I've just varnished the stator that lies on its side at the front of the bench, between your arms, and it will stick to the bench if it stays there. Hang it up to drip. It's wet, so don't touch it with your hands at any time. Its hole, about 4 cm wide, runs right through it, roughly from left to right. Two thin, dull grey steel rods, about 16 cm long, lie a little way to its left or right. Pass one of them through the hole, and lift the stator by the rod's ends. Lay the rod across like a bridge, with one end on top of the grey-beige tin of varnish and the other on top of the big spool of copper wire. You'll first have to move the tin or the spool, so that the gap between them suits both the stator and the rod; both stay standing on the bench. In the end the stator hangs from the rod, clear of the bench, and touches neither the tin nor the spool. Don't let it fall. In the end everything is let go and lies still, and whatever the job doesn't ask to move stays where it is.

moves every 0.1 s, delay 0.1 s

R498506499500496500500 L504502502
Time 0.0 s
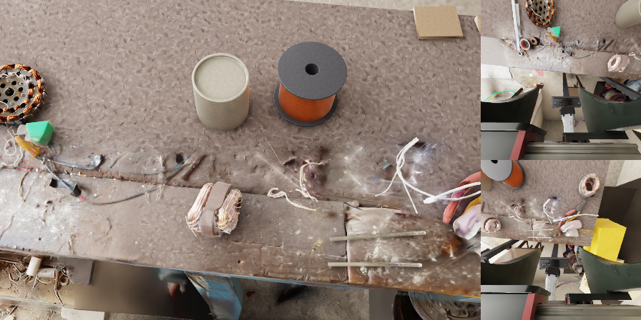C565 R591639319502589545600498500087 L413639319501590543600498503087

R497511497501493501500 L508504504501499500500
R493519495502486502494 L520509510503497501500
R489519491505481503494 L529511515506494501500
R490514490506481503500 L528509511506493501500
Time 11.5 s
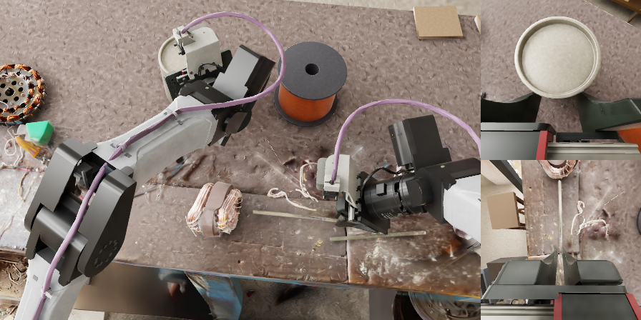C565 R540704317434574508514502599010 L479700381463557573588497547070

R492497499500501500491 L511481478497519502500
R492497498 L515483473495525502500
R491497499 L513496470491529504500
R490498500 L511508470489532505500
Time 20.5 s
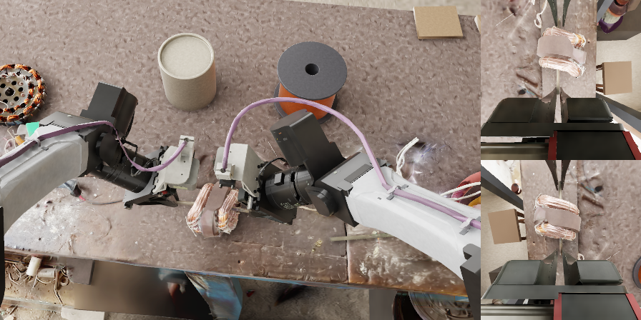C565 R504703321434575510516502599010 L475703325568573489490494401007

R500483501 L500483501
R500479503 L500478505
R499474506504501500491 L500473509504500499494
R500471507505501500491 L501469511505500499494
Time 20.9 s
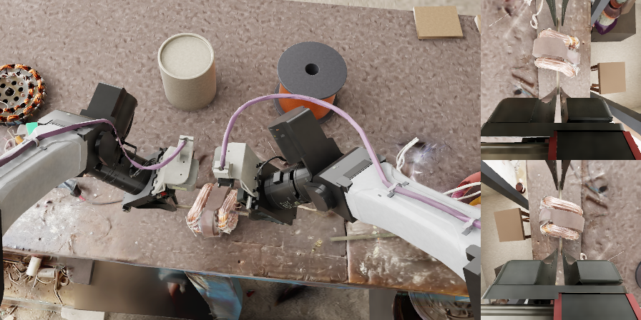C565 R504701319435576506515506599010 L475701323567573486490490401006

R501464513506501501491 L502462516506500498494
R502458517507501501491 L502456521507500498494
R504455528511500502491 L506451533511499498494
R507452540516500503491 L510447545516499498494
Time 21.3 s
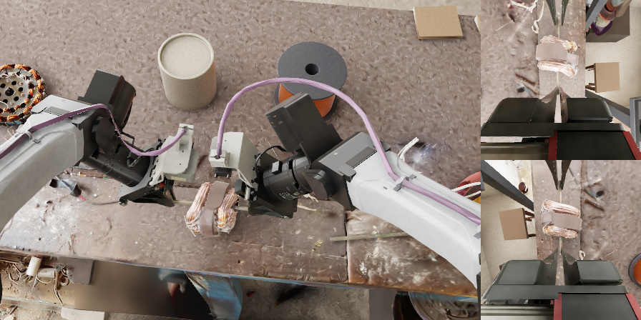C565 R504694319436577504515507599010 L475694323566573484490487401006

R512457549519499504491 L514452552519499498494
R514463550519499504491 L516459552519498498494
R512472541516498504491 L514468544516498498494
R511474542515498504491 L513470544515498498494
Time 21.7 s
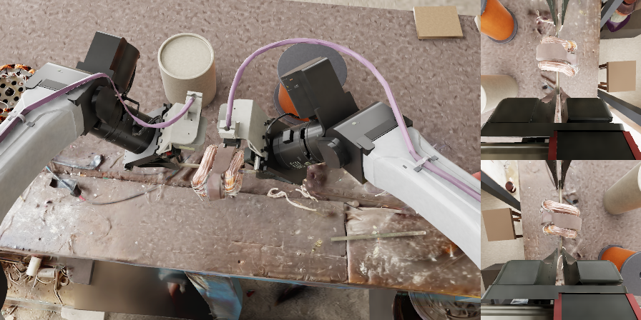C565 R507685332435575515514493599010 L478684336565576496491502400006

R511472544516497504491 L513468546516498498494
R511472543516497504491 L513468544516498498494
R511471544517497504491 L513467546517498499494
R510471546517497505491 L513466548518499499494
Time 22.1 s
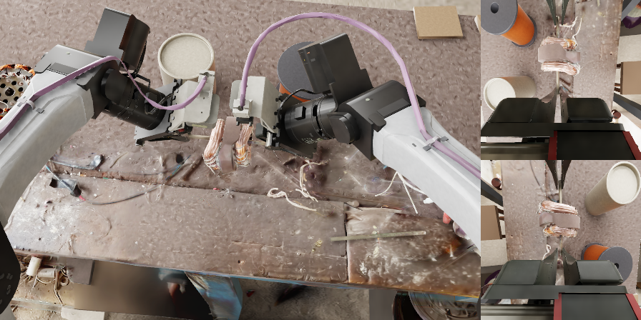C565 R511681343434572521512483598010 L482680346565576505493512401006

R508473542516498504491 L511469544516499499494
R507476544516498505491 L509472546517499499494
R506477547517498505491 L509472550517500500494
R504478539515498505491 L507474542515500499494
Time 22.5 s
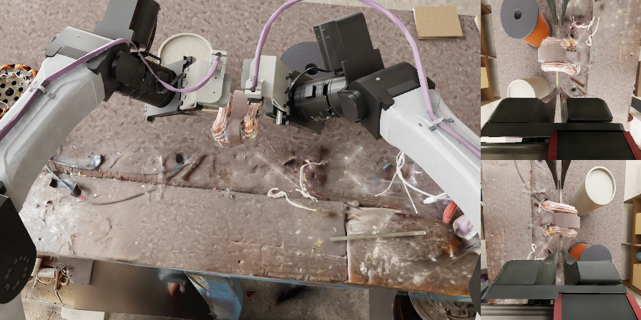C565 R514680355433569528512473596010 L484678357563577513493522403006

R503480539514499505491 L506475542515501499494
R502481541514498506491 L505476543515501500494
R502482549516499506491 L505476552517502500494
R501482546515499506491 L504477549516502500494
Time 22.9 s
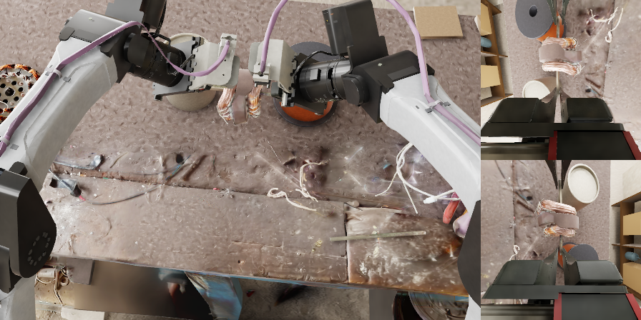C565 R515681366432565533513466593010 L486678369561577519493529405006

R499480534513499505491 L503476537514502499494
R498482527512498505491 L502479530513502498494
R498483524512498505491 L502480527513502498494
R498484524512498505491 L502481526512502498494
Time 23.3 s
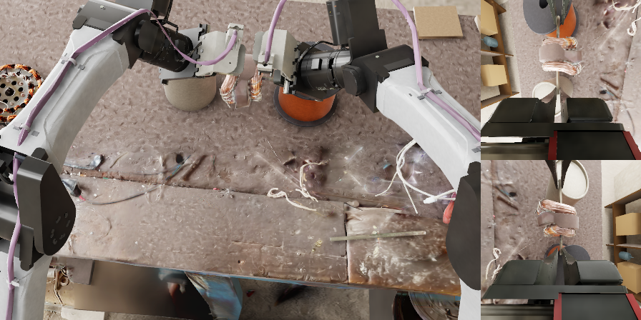C565 R516684374431562537514461591010 L487680377559578523492534406006

R499485519510498504491 L503483522511503497494
R500488515509498504491 L503486518510503496494
R499491513508498503491 L503489515509503496494
R500493511507498503491 L503491513507503497494
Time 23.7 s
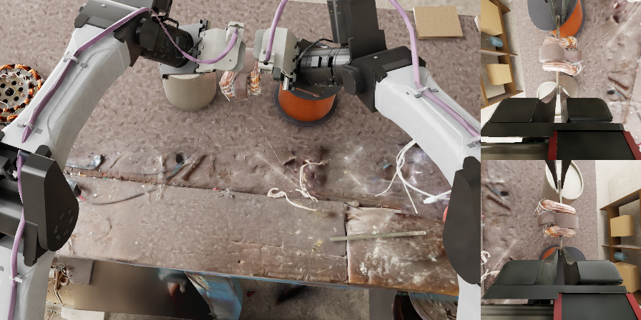C565 R516684378430559540515457589010 L486680381558577527491539408006

R500496506504498503491 L503495508505503497494
R500499505504498503491 L503497508505503497494
R500502505504498503491 L504500507505503497494
R499502502502498503491 L503500504503503497494
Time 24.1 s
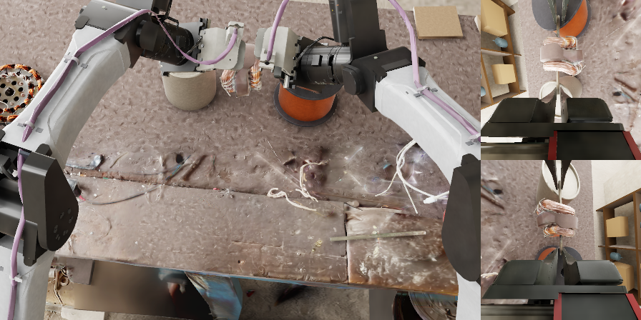C565 R516684380430557542515454587010 L487680383559575529492542410006

R499502499501498502491 L502500502502503498494
R498502499501498502491 L502500501501503498494
R498502499501498502491 L502500501501503498494
R498502499500498502491 L502500501501502498494
R498502498500498502491 L502500501501503498494
R498502498 L502500501501502498494
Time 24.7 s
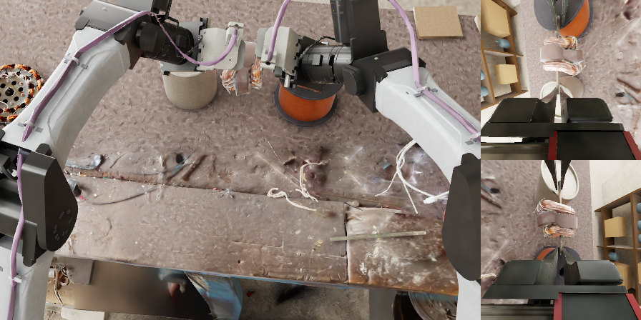C565 R516684381430556543515453587010 L487680383559575530491543410006

R498502498 L502500501
R499502498 L502501500
R498502497 L502501500
R498502497 L502501500
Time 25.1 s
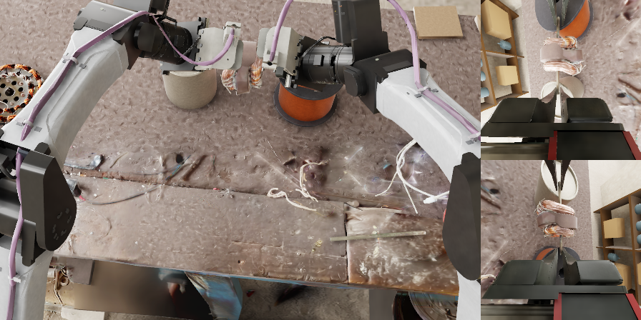C565 R516684381429555543515452587010 L487680384561573530491544411006

R499502498 L502501499
R499502498 L502501500
R499502498
R499500499500499500519 L502499500500501500522
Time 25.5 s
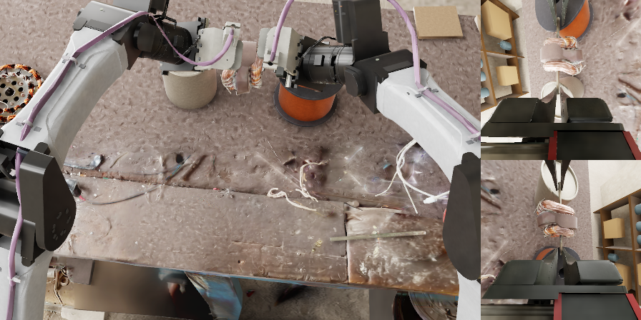C565 R516684381428555543515452587010 L487680384561573530491544411006

R500497500500499500519 L502498501500501500522
R500497501499500500516 L502498502500500500517
R503499502 L499500501
R508494503499503498507 L494496502498498502507
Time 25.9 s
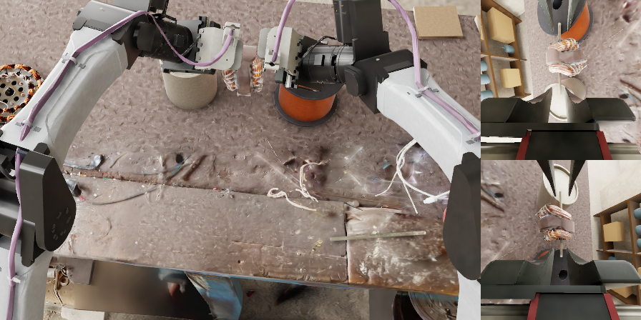C565 R515683381426553541514453587028 L488679384563572530489546412027

R513488503500503498506 L488491502498497502507
R517482503501503498511 L483486505500497502511
R521474504503504498508 L479481507502497501507
R526463499505504498510 L474473502503497501509
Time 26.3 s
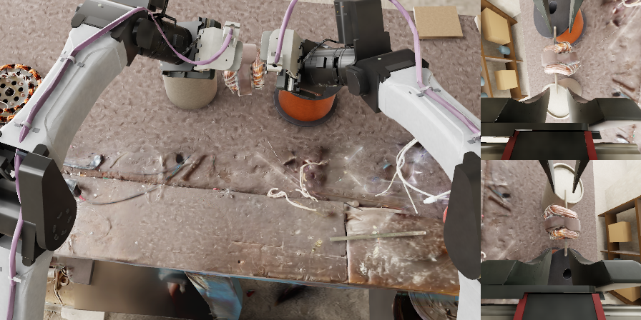C565 R515685378425555537512457589039 L488678381563573525488542410038

R531454492506505497505 L467466497503496502505
R532447485506505498506 L463455491504495502506
R530449477505504498500 L463443485507496501500
R524462478504503498500 L468442485508496500500
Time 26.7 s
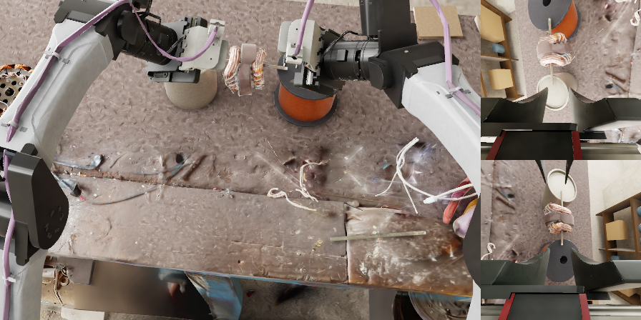C565 R522674375425554539514455588048 L482676378562575523487538409047

R521473482503503497500 L472452487506497500500
R517486489501503496500 L479471492503497501500
R514493494500503496500 L484485498502496502500
R512495498501504497500 L486487501502496502500
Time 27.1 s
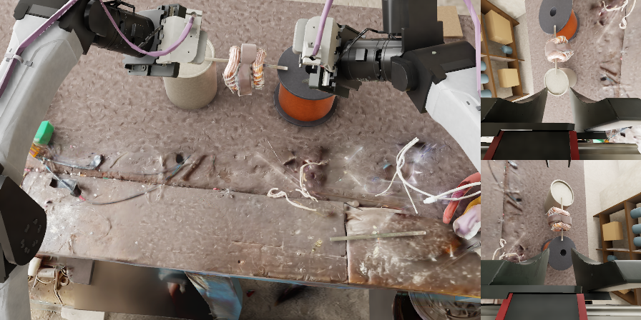C565 R525667370425553539513454588049 L477665374564572525488542410048

R511494499502504497500 L486487500502496502500
R511494499501504497500 L486486501503496502500
R511493500502504497500 L486486501502496502500
R510493500502504497500 L487487501502496502500
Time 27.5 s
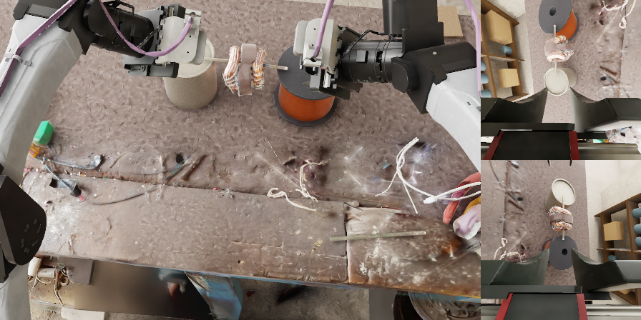C565 R526667369425554539513454588049 L476665374564573525488542410048

R508495501502503498500 L491487502503497502500
R505500500 L495488503504498502500
R503504500 L498490502503499501500
R501504500 L499493502
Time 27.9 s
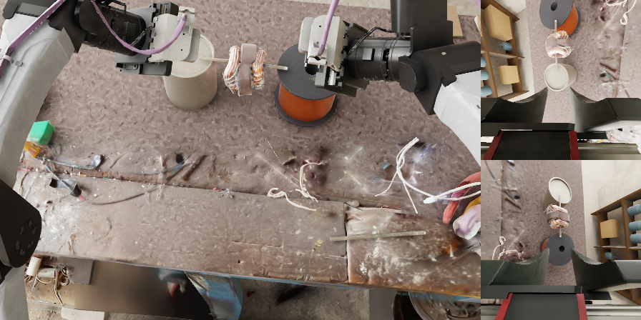C565 R528664369427554542515452586049 L474663374562573528489543410048

L500497501
hold
hold
hold
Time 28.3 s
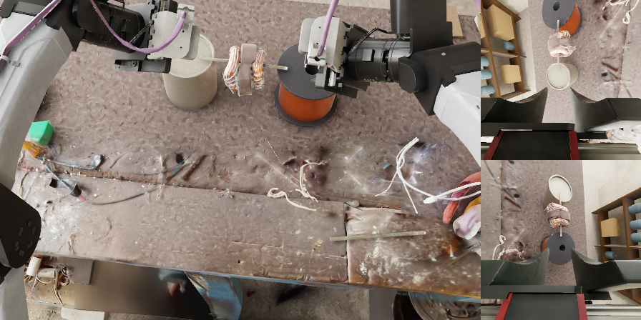C565 R528665369428554542515452587049 L474662375562573529490544411048

hold
hold
hold
hold
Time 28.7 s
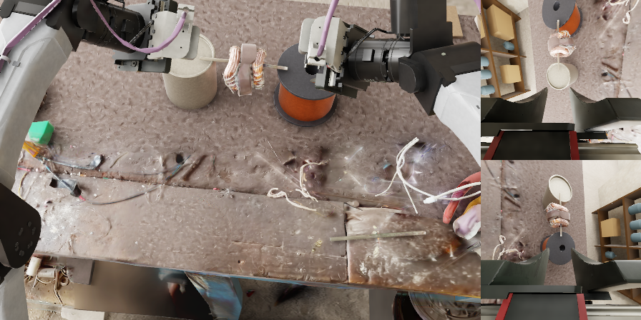C565 R528665369428554542515452587049 L474662375562573529490544411048

hold
hold
hold
hold
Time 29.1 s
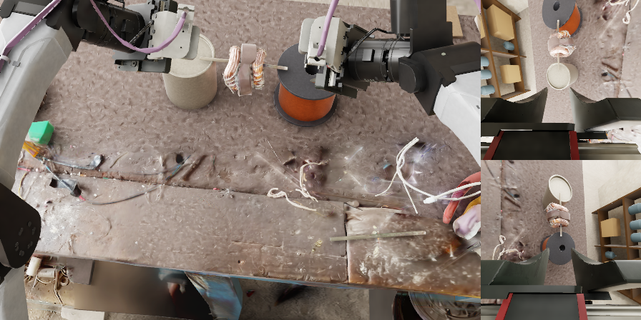C565 R528665369428554542515452587049 L474662375562573529490544411048

hold
hold
hold
hold
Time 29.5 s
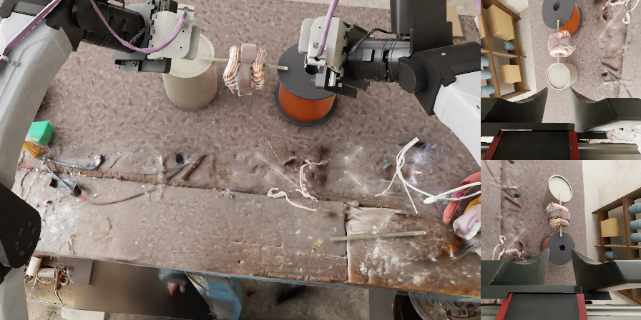C565 R528665369428554542515452587049 L474662375562573529490544411048

done
